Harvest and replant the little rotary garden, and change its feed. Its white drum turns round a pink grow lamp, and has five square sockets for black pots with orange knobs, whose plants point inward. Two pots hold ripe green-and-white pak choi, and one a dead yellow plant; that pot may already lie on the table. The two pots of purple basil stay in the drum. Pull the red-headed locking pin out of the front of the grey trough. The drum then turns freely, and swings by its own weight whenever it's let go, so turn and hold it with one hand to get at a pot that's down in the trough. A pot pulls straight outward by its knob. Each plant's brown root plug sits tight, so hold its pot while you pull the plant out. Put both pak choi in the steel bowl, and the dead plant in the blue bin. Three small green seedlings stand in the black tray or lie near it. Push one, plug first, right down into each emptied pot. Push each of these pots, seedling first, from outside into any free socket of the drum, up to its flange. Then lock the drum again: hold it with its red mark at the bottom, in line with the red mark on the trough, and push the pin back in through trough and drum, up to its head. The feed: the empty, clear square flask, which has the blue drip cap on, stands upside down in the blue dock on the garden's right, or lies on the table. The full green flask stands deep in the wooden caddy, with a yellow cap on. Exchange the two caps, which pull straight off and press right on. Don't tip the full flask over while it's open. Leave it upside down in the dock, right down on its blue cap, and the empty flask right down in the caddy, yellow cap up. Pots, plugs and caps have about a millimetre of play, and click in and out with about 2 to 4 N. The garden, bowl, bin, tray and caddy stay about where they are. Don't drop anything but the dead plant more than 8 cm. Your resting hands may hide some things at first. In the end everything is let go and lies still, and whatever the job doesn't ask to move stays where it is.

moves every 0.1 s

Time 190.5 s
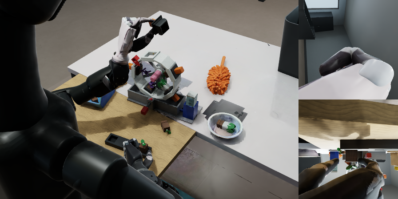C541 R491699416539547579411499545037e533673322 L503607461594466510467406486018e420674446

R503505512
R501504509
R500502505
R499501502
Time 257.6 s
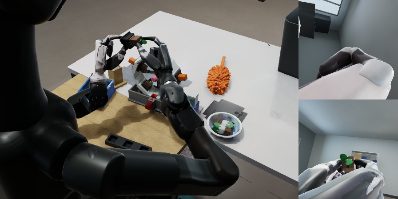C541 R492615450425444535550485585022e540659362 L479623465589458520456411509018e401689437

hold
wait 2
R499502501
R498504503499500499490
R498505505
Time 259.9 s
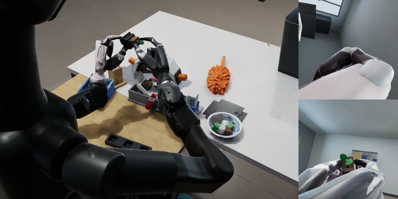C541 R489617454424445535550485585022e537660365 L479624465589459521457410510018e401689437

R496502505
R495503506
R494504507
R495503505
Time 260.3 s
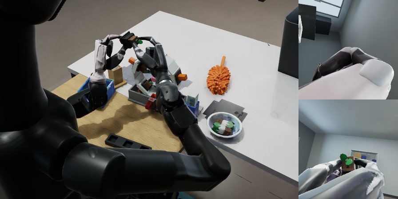C541 R488618456425444535550485585022e536661367 L478624467589459522456410510018e401689437

R496503503 L501500497
R497504502 L502500496
R497504502 L502500496
R497504502 L502500496
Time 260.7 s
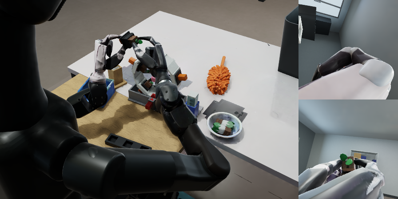C541 R488618456425444535550485585022e536661367 L478624467588459523456411510018e401689437

R498504501 L501499496
R497504501 L501499496
R498504502 L501499496
R497503501 L501499496
R498503502 L501499496
R498504502 L501499496
R498504501 L502499496
R498504502 L502499496
R499501502499500500520 L501499496
R501499502499500500520 L501499496
R501500502499500499512 L501499496
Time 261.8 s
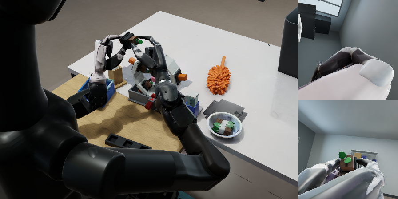C541 R488618457424445535550485585032e536661368 L479624465589459521456410510018e401689437

R501500501499500500505
R504498500 L498500504
R504497500 L498500504
R504497500 L498500504
R504497500 L499501504
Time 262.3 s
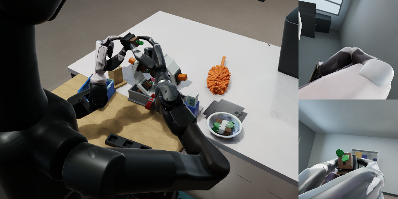C541 R487619457424445535550486586033e536661368 L479624465589459520457410510018e401689437

R503498500 L499501503
R502497500 L500501503
R502497499
R501498499
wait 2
R501499499501502500500
R501499499502503500500
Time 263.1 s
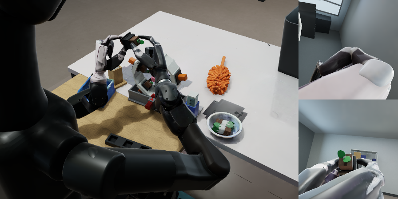C541 R488618457425445536551486585033e535661368 L479624465589459520457410510018e401689437

R500500498503505500500
R500500498503507500500
R500500497503507501500
R499501497503507501500
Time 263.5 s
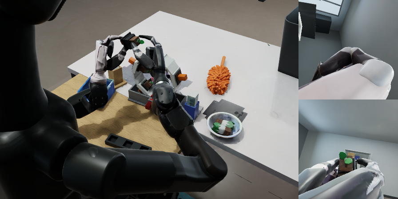C541 R489617456428443541559482579033e534663368 L479624465589459521457410510018e401689437

R499502497503507500500
R499502497502507500500
R498502498502505501500
R497502498501504501500
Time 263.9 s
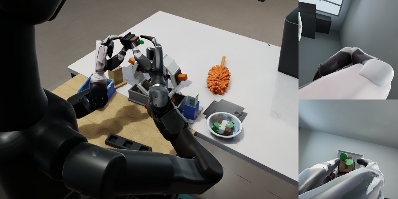C541 R489617456433441545566480572033e532666368 L479624465589459521457410510018e401689437

R497502499
R497502499
R498502499
R498502500
R498502500
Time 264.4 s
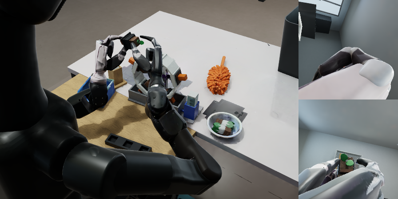C541 R489617455434441546567480571033e531667368 L479624465589459521457410510018e401689437

R499502500
hold
hold
R499500500500499499465
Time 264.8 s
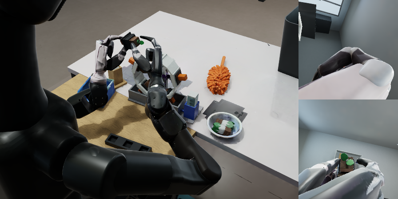C541 R489617455434441546567480571028e531667368 L479624465589459521457410510018e401689437

R499500500500499499465
R499500500500500500481
R499500499500500500481
R499500500500500500481
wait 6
R498502502
R497502503
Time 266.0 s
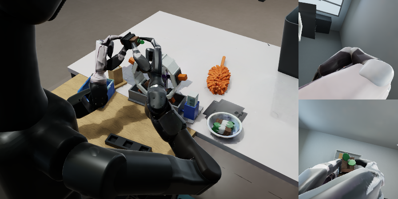C541 R489617456434441546568479571023e531667368 L479624466589459521457410510018e401689437

R496502504
R496503505
R497503503
R497502502 L500499498
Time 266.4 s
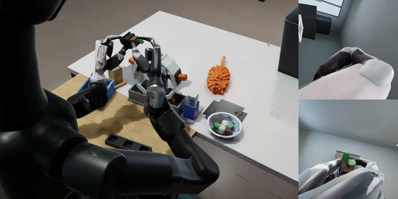C541 R488617456434440546568480570023e530667369 L478624466589460522457410510018e401689437

R497502501 L500499497
R497502501 L500499497
R497502501 L501499498
R498503502 L501499498
R498503502 L501499498
R498502501 L501499498
R498502501 L501499498
R498502501 L501499498
R498502501 L501499498
R499502501 L501499498
R499502501 L500499498
R502501497 L500499498
R505499493 L500499498
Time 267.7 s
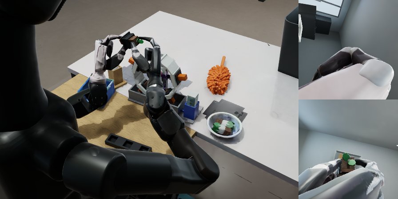C541 R488617456434440546568479571023e530667369 L478624466589459521457410510018e401689437

R509497489
R513494488
R512495491499496500490 L499500504
R509496494498493500490 L498501506
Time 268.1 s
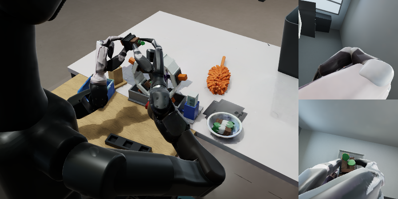C541 R489617454431442544564482575023e533665366 L480624464589459519457410509018e401689437

R508496495498492500490 L498501506
R508496495498491500490 L497501506
R508497496498492499490 L497500506
R507497496498493499490 L497500505
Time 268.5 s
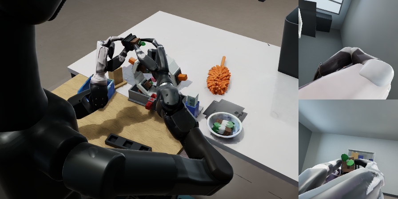C541 R490617453426444538554485583023e537662364 L480624464590460519458410510018e401689436

R506498498499496500490 L497500505
R505498501 L498500504
R504500503 L499500503
R503501504 L499500502
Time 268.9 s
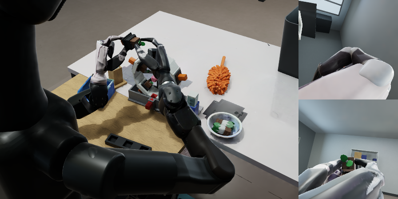C541 R490618454424445535550486585022e538660364 L479624465589460520457410510018e401689436

R503501505
R503502505e494507503
R501503505e493509503 L500499497
R501505506 L501499496
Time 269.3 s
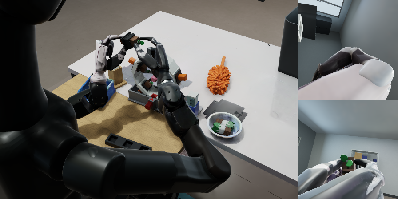C541 R489618456424444534550484585022e536662366 L479624466589460522457410510018e401689436

R502505504 L502499495
R503504502 L502499495
R504504501 L502499495
R504504501 L502499495
R504504501 L502499496
R504504501 L502499496
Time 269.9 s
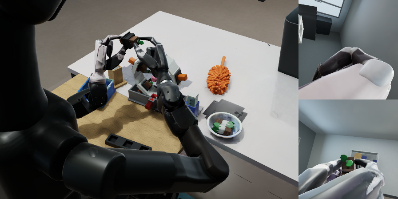C541 R489618456424444534550484585022e535662367 L478624467589460522457410510018e400689437

R503504501 L501499496
R503504501 L501499497
R503504502 L501499497
R503503502 L501499497
R503503502 L501499498
R503504502 L501499498
R503503502
R503503502
R503504502
R503504502
R505502499
R508500496
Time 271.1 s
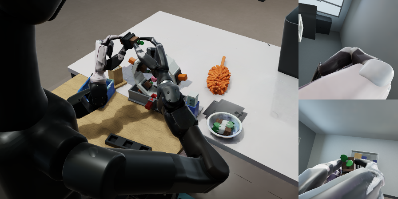C541 R489618455424444534550484585022e535662366 L479624466589460521457410510018e401689437

R510499493
R512497492 L499501502
R510495496 L498501504
R507494499 L497502506
